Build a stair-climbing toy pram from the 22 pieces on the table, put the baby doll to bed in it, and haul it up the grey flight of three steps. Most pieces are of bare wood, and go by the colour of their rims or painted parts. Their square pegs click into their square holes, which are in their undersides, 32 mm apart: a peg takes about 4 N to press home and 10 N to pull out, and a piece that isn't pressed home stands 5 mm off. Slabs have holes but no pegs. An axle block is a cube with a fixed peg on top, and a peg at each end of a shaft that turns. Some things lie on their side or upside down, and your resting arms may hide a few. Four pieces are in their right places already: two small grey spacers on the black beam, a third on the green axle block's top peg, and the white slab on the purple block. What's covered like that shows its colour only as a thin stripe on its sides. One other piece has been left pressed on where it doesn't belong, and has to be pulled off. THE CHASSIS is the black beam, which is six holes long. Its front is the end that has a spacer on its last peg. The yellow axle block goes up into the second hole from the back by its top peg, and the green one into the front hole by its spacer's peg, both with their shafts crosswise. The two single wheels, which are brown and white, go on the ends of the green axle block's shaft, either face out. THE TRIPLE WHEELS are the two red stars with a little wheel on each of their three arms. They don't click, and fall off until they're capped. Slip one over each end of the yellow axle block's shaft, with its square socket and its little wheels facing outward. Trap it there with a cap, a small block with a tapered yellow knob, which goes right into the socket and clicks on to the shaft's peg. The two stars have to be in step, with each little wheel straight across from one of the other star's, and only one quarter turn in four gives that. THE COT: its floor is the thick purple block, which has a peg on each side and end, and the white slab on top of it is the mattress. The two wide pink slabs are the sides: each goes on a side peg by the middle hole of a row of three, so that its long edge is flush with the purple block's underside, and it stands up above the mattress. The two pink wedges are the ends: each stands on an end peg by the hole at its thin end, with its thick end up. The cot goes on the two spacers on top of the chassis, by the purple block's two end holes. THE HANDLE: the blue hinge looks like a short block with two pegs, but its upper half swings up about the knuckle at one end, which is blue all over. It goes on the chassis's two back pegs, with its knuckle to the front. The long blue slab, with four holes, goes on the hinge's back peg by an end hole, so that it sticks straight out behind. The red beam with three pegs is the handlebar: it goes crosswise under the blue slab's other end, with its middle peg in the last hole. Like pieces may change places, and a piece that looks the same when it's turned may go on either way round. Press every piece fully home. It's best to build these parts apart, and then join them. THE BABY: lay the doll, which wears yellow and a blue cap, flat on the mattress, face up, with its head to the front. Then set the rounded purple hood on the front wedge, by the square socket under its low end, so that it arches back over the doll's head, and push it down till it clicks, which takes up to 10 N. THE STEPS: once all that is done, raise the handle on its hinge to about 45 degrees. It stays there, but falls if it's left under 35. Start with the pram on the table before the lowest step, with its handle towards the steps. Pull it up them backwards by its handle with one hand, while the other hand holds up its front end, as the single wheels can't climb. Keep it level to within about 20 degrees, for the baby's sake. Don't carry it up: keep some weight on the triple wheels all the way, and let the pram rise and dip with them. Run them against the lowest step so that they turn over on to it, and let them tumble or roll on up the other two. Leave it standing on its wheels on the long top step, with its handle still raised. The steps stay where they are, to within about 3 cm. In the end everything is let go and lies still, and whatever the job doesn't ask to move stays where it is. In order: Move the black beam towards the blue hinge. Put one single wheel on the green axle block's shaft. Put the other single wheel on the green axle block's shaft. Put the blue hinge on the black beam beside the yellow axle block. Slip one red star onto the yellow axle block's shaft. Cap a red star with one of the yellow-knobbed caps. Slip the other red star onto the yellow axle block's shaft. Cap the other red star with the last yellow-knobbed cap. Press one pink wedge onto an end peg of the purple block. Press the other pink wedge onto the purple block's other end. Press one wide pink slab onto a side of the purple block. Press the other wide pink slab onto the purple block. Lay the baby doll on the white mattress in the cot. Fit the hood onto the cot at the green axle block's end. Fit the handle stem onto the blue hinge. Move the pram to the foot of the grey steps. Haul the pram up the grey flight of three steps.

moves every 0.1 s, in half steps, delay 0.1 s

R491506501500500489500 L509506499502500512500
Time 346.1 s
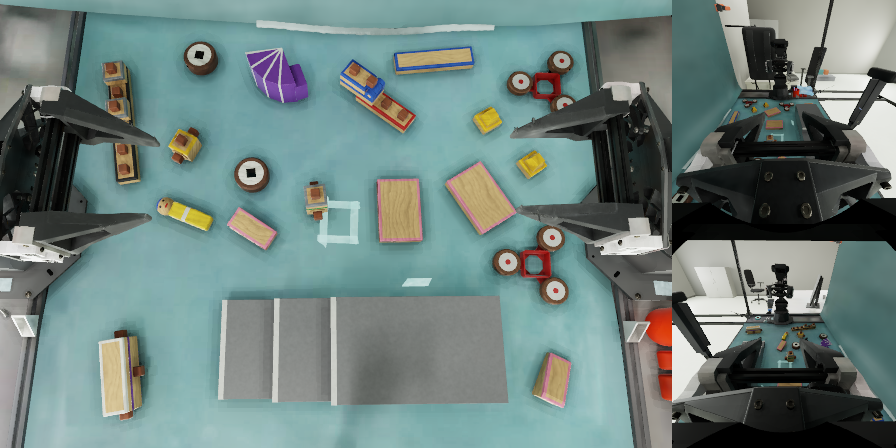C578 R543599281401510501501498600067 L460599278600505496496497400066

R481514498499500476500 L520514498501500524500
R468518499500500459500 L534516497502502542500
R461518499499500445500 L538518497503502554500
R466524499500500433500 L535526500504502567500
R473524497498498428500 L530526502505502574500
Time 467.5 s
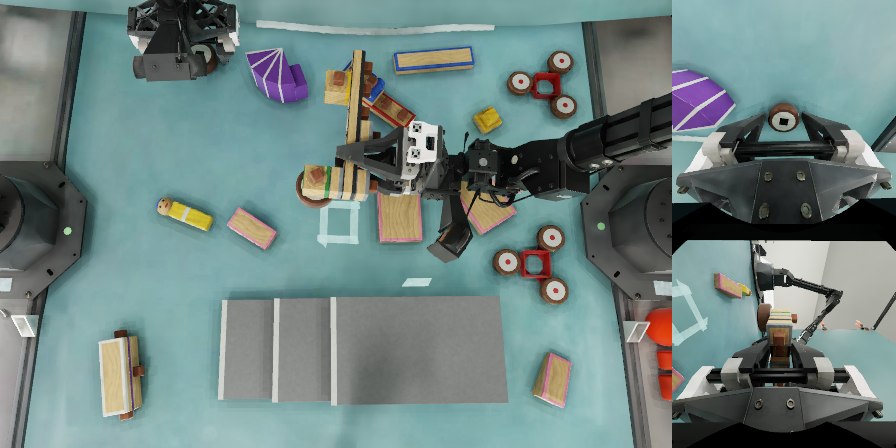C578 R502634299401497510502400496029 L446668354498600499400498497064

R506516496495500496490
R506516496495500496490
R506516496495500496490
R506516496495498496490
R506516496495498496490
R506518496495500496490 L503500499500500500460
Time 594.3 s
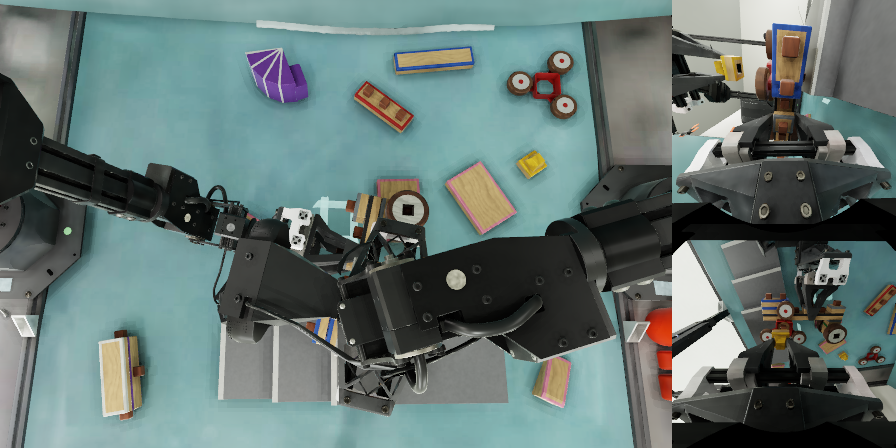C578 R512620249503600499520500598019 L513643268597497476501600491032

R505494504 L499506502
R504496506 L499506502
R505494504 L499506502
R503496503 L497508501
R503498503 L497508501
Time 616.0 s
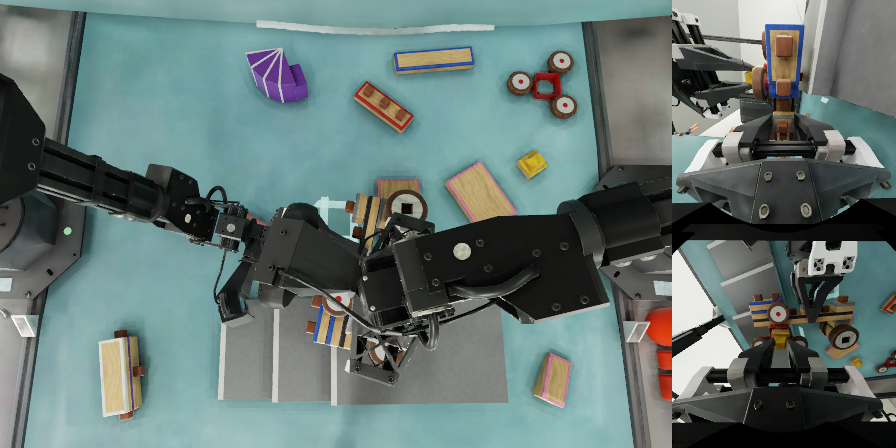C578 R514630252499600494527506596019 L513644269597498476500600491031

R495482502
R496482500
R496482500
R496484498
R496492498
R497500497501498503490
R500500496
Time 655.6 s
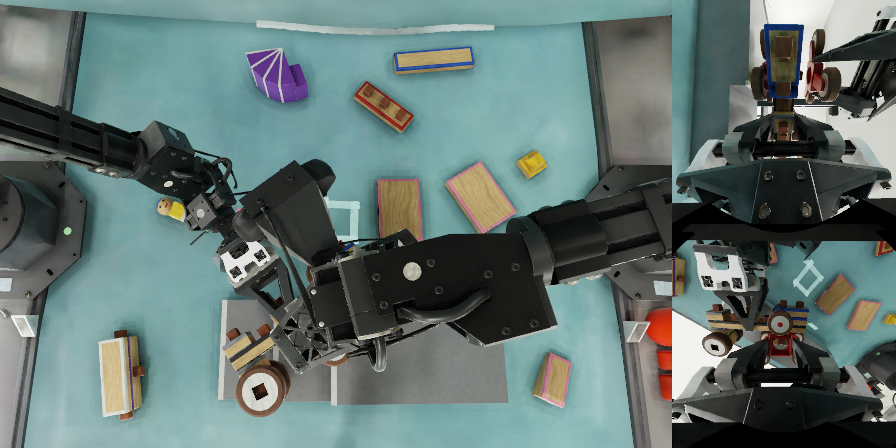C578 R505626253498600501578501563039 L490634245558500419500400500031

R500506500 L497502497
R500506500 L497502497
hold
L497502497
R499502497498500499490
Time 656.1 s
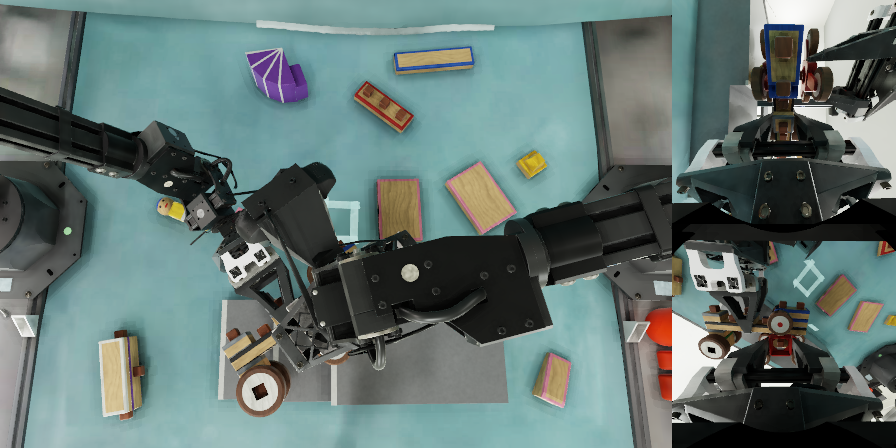C578 R505628253498600501577501563039 L490634245558500419500400500031

R500510496497500497490 L499502497
R501510498 L499502497
R500508500 L499502497
R499508502 L497502497
R499508502 L497502497
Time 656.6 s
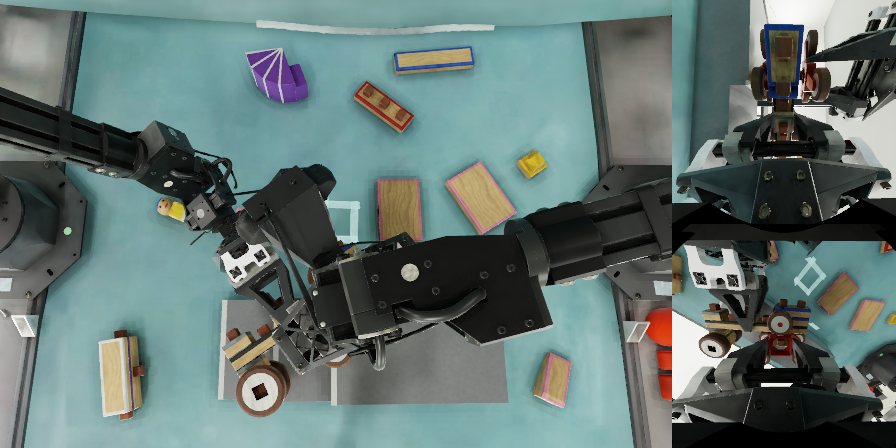C578 R505628253498600500578501563039 L490634245558500419500400500031

R500508500
R498508499 L497502497
R499508502
R498508499 L497502497
R497506501
R499506502 L497502497
R500506500 L497502497
hold
R498504499
R500506500 L497502497
R498506499
R498504499
R497506501
R498506499
R498502499502498501490
R498496499503494503490
R498498499503496503490
R499500497
R501502498
R502502494
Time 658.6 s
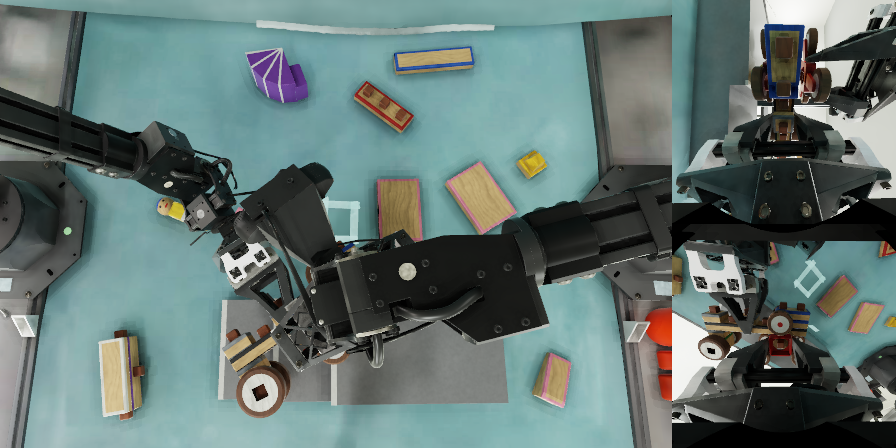C578 R504629253497600501577501564039 L490634245558500419500400500031

R502502496
R502502494
R504502495
R502500494
R502502494497500501490
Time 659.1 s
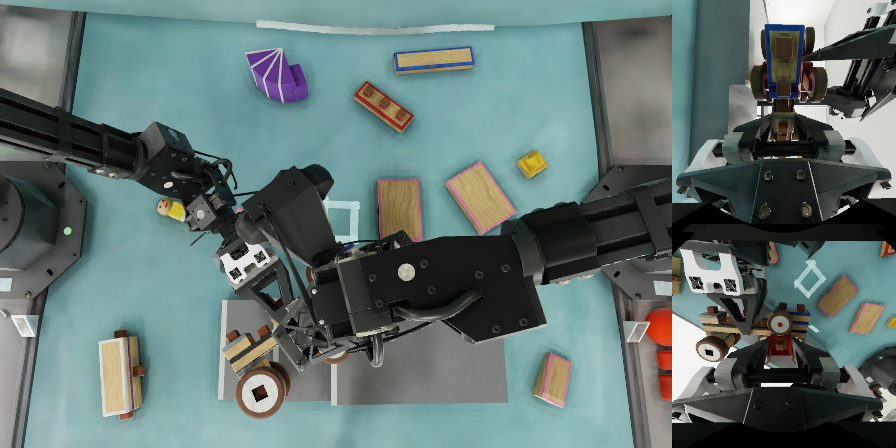C578 R504630253497600501577501564039 L489634245558500418500400500031

R503506493496500498490
R502504494
hold
hold
hold
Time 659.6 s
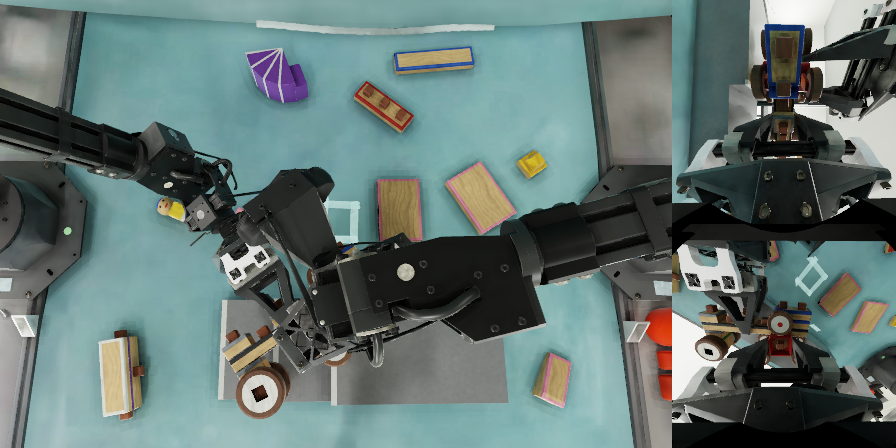C578 R505630253498600500577502564039 L489634245558500418500400500031

hold
R501498498502500501490
R502494496503500503490
R502494496
R502494494
R502492494
R503494493
R501492494
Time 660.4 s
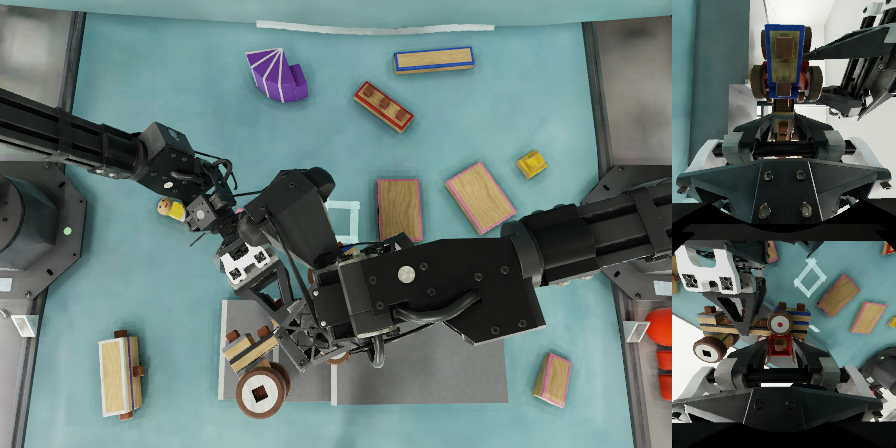C578 R505631253498600501577501564039 L489634245558500418500400500031

R500492496
R499496497500500500490
R499500497498500499490
hold
hold
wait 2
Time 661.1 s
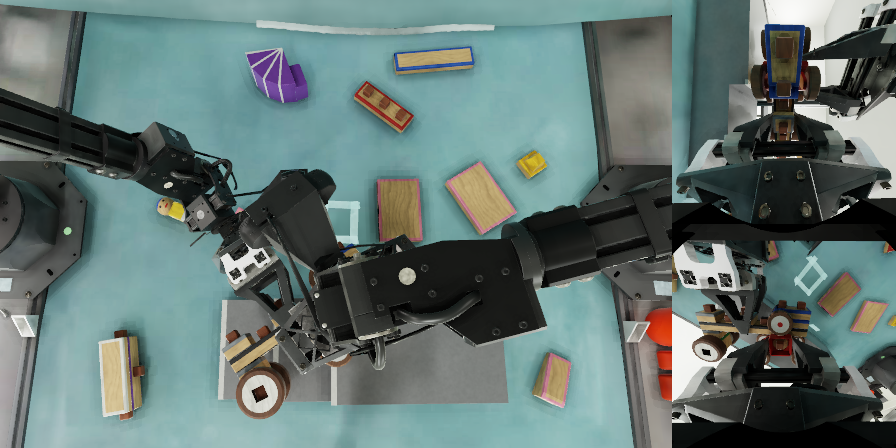C578 R505631252498600500577501564039 L489634245558500418500400500031

R498496499
R497492497501500503490
R497492497
R495494496
R498492495
R498494495
R498494495
R498496495
R498498495
R500500496
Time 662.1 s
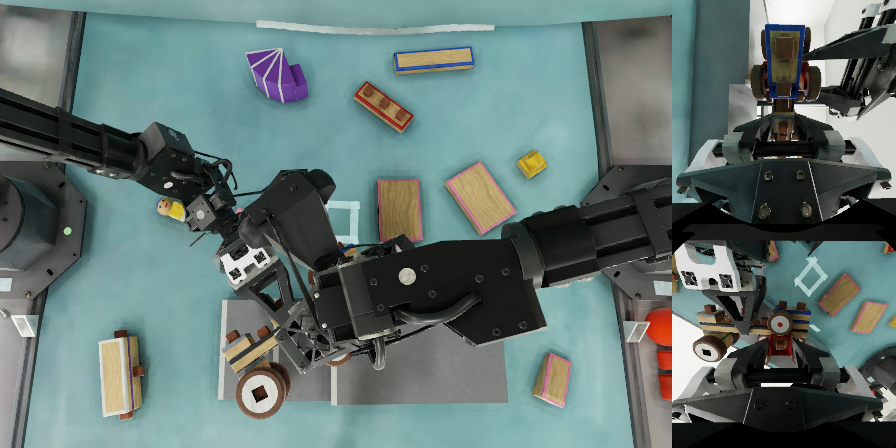C578 R505631252498600500577502564039 L489634245558500418500400500031

R500500496
R502500496
R502502496
R502506496498500499490
R501504498
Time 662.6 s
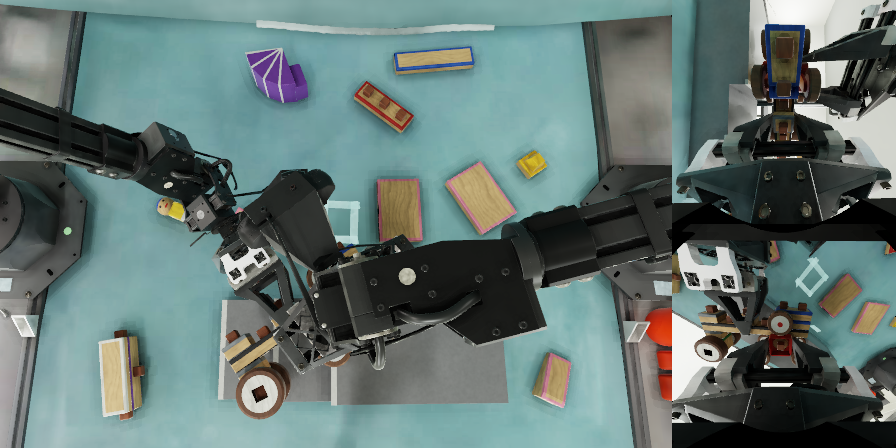C578 R504631252497600500577503564039 L489634245558500418500400500031

R503504497
R503504497
hold
R503504499
hold
R503504499
R502504501
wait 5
R500502500505502493490
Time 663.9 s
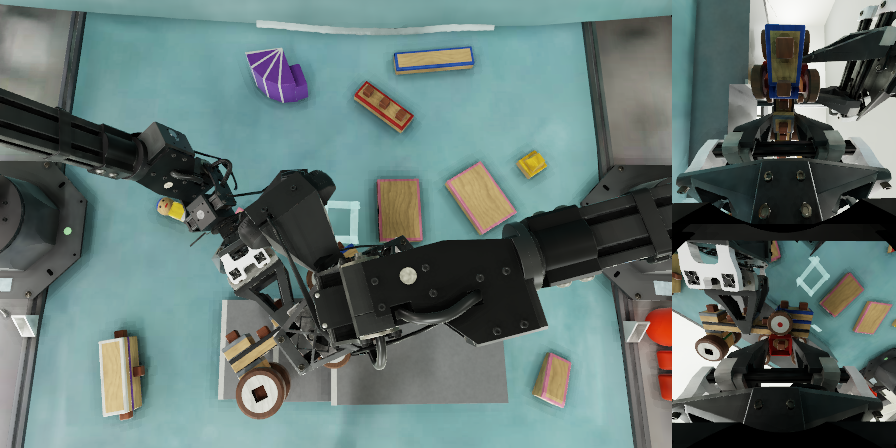C578 R504631252496600499577503564039 L489634245558500418500400500031

R500502500509502489490
R499504497507494490490
R502508496505484493490
R497498497502494501490
R495486496502508505490
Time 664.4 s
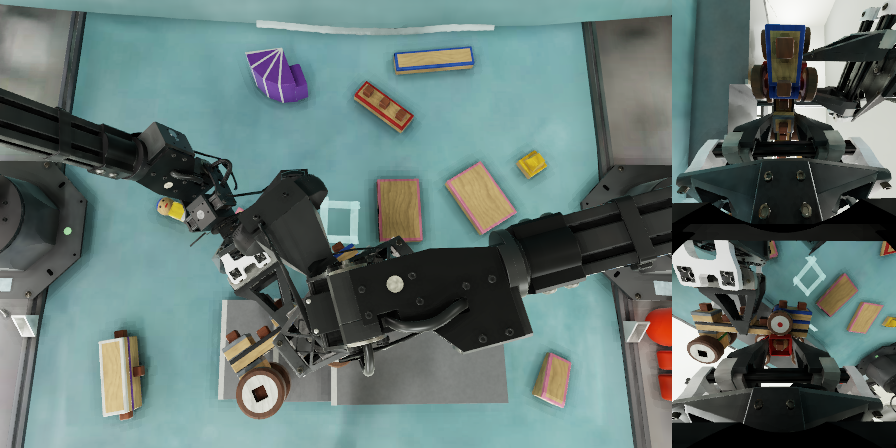C578 R505632252501600502575498566039 L489634245558500418500400500031

R496490494500502504490
R496492494500490504490
R498492495500498504490
R500492496501510503490
R496496494501506503490
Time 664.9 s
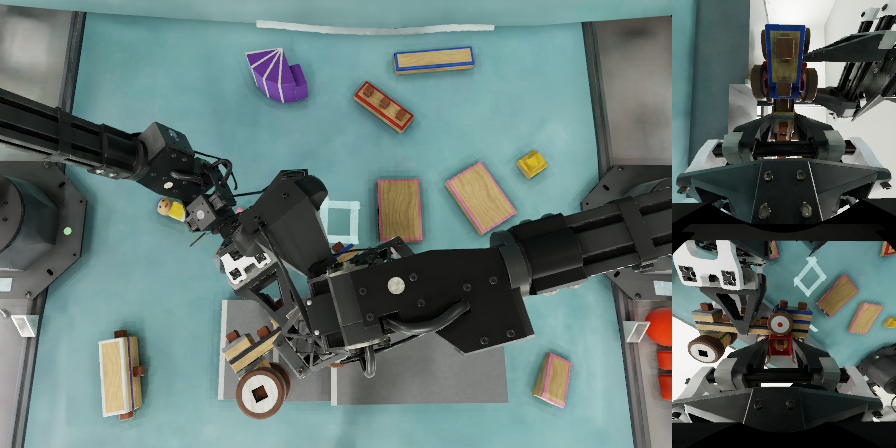C578 R505632252501600502577498564039 L489634245558500418500400500031

R492500492501496503490
R492500494501494503490
R492500492
R496496494499498502490
R497494497497498501490
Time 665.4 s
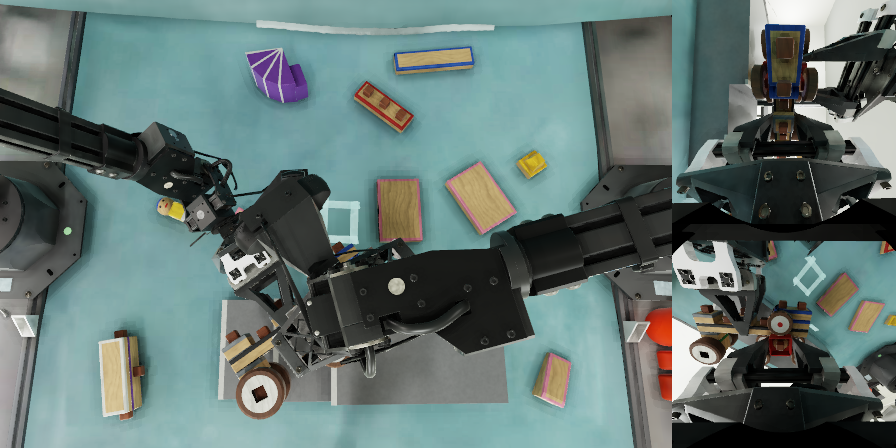C578 R505632252500600502577498564039 L489634245558500418500400500031

R498496495
R497496497
R497496497
R496496498
R496496498
R496496498
R496496498
R496496500
R496496498
R496496498
R496496498
R496496500
R496496498
R496496498499500502514
R498496499500500500512
R496496498499500502509
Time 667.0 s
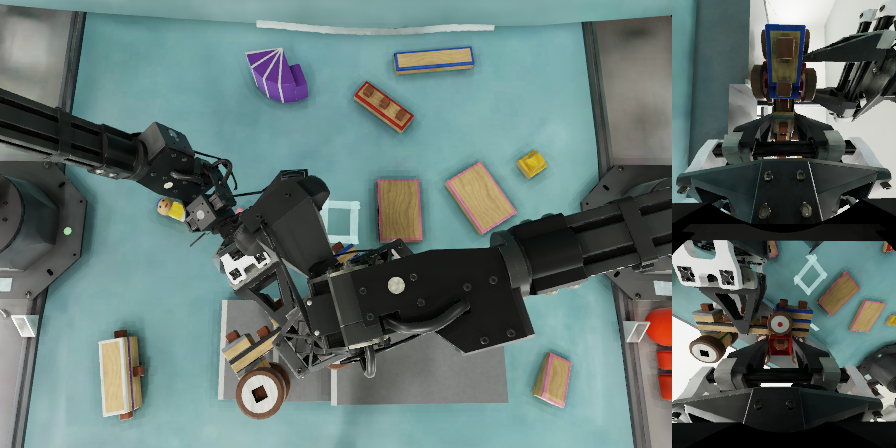C578 R505632252501600501576498564049 L489634245558500418500400500031

R496496500
R496496500
R496496498
R497496501
R497496501
R496496500
R496496498
R496496500
R496496500
R496496500
R496496498
R496496498
hold
R498496499
R498496499
R497496501
R498496499
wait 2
R498496499
R497496501
R498498499
hold
R498496499
R498496499
R498496499
R498496499
R500474500
R498452499
R510450537
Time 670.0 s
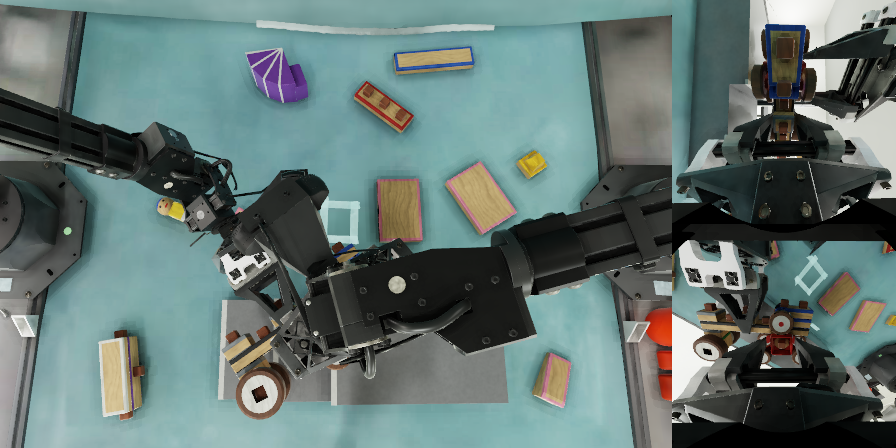C578 R504630252500600501576499564049 L489634245558500418500400500031

R523458575
R541476618500504500485
R557498642499506497485
R576514639499506497491
R587522628499506497500
